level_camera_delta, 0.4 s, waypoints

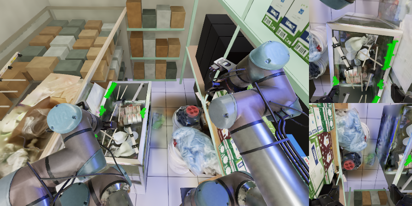R 285 471 483, -2 88 48, -100 -2 -1, 88. L -228 583 367, -2 88 47, -100 0 -4, 88. Camera 894, 1 75 66, 100 -1 0

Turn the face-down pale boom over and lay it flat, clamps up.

R461504568496505502500
